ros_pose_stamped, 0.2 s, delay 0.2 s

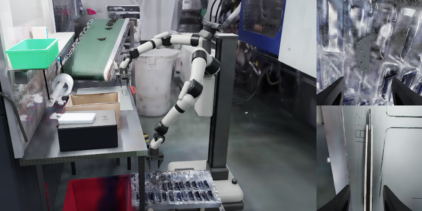R 521 -130 50, 0 -1 -100, 100 9 0, 36. L 355 360 -304, 1 -1 -100, -99 -14 0, 50. Camera 479 1862 628, -9 -93 -34, -100 10 0
right_pose: {position: {x: 0.5215, y: -0.1299, z: 0.0501}, orientation: {x: 0.675, y: 0.738, z: -0.003, w: 0.003}}
right_gripper: {position: 0.0357}
left_pose: {position: {x: 0.3555, y: 0.3600, z: -0.3042}, orientation: {x: 0.755, y: -0.656, z: 0.004, w: 0.001}}
left_gripper: {position: 0.0502}

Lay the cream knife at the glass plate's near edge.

right_pose: {position: {x: 0.5172, y: -0.1307, z: 0.0905}, orientation: {x: 0.678, y: 0.735, z: -0.002, w: 0.001}}
right_gripper: {position: 0.0375}
left_pose: {position: {x: 0.3554, y: 0.3599, z: -0.3043}, orientation: {x: 0.755, y: -0.656, z: 0.004, w: 0.001}}
left_gripper: {position: 0.0504}
